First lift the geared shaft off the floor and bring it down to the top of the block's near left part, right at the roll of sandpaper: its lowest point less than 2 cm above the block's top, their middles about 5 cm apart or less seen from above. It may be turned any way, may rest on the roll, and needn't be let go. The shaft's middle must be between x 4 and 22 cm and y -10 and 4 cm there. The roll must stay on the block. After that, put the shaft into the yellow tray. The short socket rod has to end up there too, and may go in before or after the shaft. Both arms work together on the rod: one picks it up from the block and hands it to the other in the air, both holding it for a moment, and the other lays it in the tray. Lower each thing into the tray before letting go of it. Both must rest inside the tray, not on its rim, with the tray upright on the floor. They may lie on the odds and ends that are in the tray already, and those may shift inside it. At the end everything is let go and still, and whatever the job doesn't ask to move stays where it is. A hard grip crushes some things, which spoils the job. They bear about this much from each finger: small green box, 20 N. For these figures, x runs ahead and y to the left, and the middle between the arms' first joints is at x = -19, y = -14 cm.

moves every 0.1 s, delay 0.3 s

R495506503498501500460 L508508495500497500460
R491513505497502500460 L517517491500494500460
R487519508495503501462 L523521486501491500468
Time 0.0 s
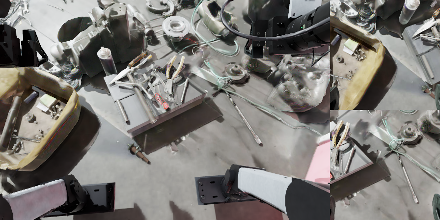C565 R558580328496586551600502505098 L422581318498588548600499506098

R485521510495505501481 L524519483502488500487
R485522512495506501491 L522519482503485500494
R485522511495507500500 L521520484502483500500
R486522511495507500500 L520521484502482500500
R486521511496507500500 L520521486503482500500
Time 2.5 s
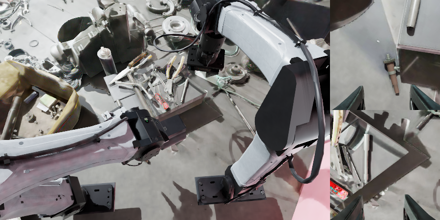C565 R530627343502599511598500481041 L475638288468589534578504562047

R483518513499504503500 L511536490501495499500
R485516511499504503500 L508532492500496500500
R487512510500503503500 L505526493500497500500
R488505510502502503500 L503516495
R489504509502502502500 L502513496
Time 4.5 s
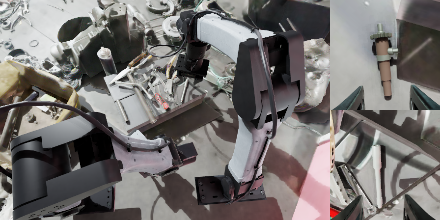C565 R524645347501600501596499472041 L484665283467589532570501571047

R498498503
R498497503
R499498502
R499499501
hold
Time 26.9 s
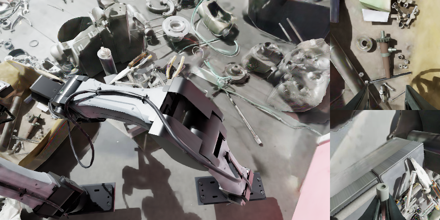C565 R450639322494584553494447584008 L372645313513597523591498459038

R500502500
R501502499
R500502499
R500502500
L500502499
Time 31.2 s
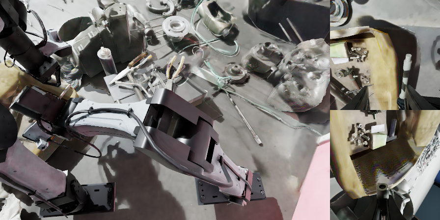C565 R415636316441566548438426526008 L417622332504600502585498447038

R497500499 L507503495498499502500
R498498500 L504503495498499502500
L501503494498499502500
L500503494498499502500
L499503494498499502500
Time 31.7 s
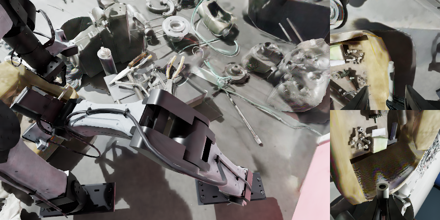C565 R414638316441566546437426525008 L421622332504600501585497447038

L499503494498499502500
L499503494498499502500
L500502495
L500500497
L500499498
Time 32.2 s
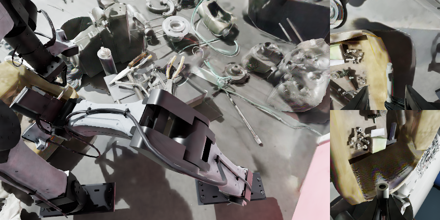C565 R413637316441566546438426525008 L421622332504600501585497447038

L500499498
L500498499
L500497500
L500498501
hold
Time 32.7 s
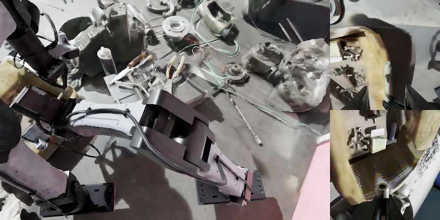C565 R413637316441566546438426525008 L421623331502600499585497448038

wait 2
L500510500
L500519499
L501519498
L500518498
L500517500
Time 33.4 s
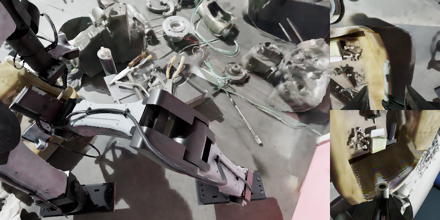C565 R413637316441566546438426525008 L421624330502600499585497448038

L500517500
L500512500
L500510501
L500510502
L500511501
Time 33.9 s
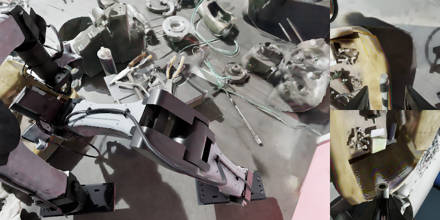C565 R413637316441566546438426525008 L421631329502600498585497448038

L500511501
L500506501
L500501501
L500501502501501500462
L500501502501501500462
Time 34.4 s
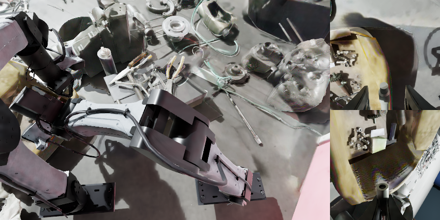C565 R413637316441566546438426525008 L421634329502600499585497448038

L500501502501501500486
L500501500500501499493
L500501501500501500493
L500501501500501500493
hold
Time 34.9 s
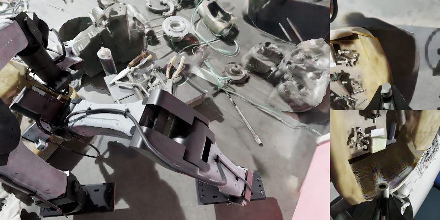C565 R413637316441566546438426525008 L421634329502600499586498448009

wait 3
R501500500500500500528
R501500500500500500528
R501501500500500500520
hold
hold
R501501500
R514501493 L491500505499497500493
R527501486 L482499509499495500493
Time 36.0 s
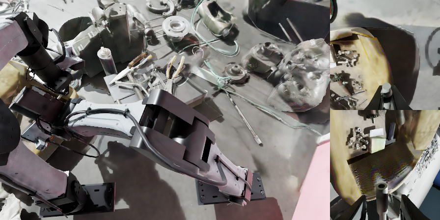C565 R413637316440565546438426525035 L421634329502600499585498447009

R540501480 L469498513498492500493
R543490478 L456496513498490502493
R534490484 L444494510499489505493
R521488492 L449497499497490504493
R515488496500502502500 L452500491496491503493
R516489496 L453500488496491502493
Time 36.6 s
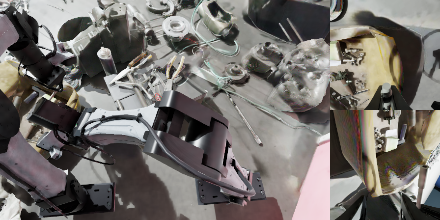C565 R424640310441567545436427524036 L413634333503600498589496454009

R516488496500502502500 L453500486496491502493
R516487496500502502500 L454500486496491502493
R517487497500502503500 L454502485496491502493
R517487497500502503500 L454502484496491502493
R518488499500502502500 L454505484495491502493
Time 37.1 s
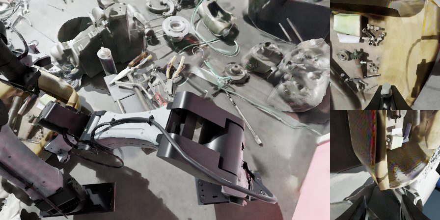C565 R429640308441568544435428524036 L395634328502600494594496467009

R518487500500502502500 L454508483495490502493
R518487502500502502500 L456514484495489502493
R518487503500502502500 L458518483494489502493
R518488504500502502500 L462524485495490502493
R519489505501502502500 L465528486496491502493
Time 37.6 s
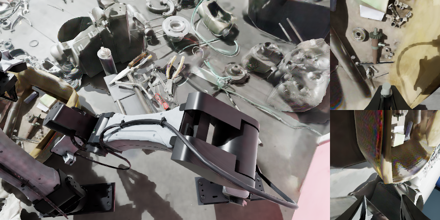C565 R433639306441567544435428524036 L379636322502599489598496480009

R520489507501502502500 L470533488497494502493
R521489508 L473537490498496502493
R521489508 L481542490498498501493
R520489508 L489548487496499498493
R520490507 L495551486495499497493
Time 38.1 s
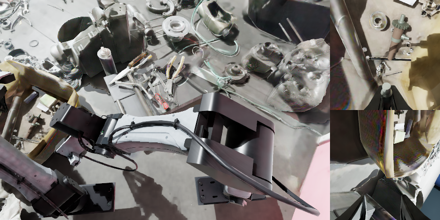C565 R438637306441567545436427524036 L366646318502599486599497490009

R520490507 L497551487496499498493
R520491507 L499549488496499498493
R520491507 L500548488496499498493
R521492507 L500544488496499498493
R521491507 L501540487496499498493
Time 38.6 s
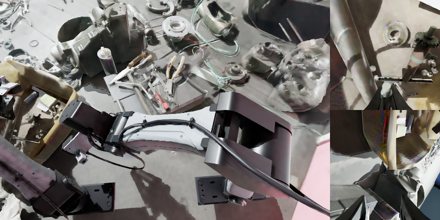C565 R443635307441567545436427524036 L362663317500599487600499490009

R520491506 L500531488496498498493
R520492506 L500526489496498498493
R520493506 L499518489497498498519
R521494506 L498513490497498499519
R517479505 L498486490498498499514
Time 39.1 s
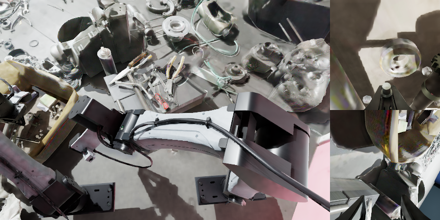C565 R448634308440566545437426524036 L362676317501599486599498490009

R513465504 L498462491499498499500
R508451504 L495440494506498500500
R500438508502502505500 L487421503515498503500
R499435508502502506500 L486414506521498503500
R501438507502502506500 L492418504521499500500
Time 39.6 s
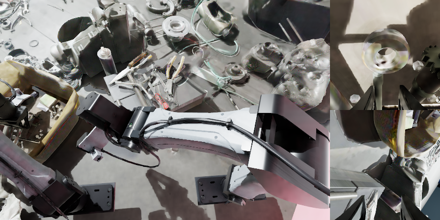C565 R453631307443570544433430525036 L365675314505598482599493490026

R503441507501502505500 L495423505521499499500
R503441507501502505500 L495423508522500499500
R503454507501502505500 L495444508518500500500
R504469506502502505500 L495465508513500500500
R506484505501502503500 L498484505507500499500
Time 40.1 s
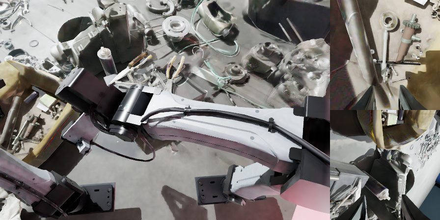C565 R452611308443569544434429525036 L362644313504600501600496491026

R507489505500502502500 L498491503504499499500
R507488505500502502500 L496492502503499500500
R507488505501502502500 L496492501503499500500
R505487505501502503500 L496493501
R503489503501501503500 L497495500
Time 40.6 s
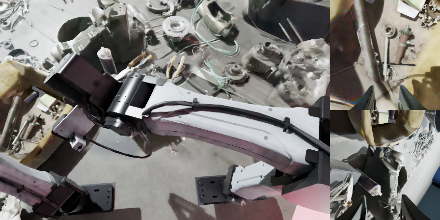C565 R451605308441568545435428525036 L362635315504599512599497490026

R502494502 L499497500
hold
hold
hold
hold
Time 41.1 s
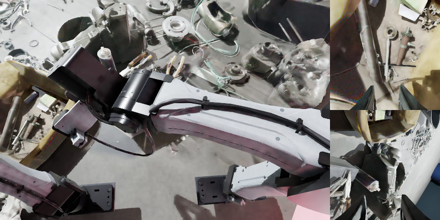C565 R453601310440566546438426525036 L361633315504599514600497491026

hold
hold
hold
hold
hold
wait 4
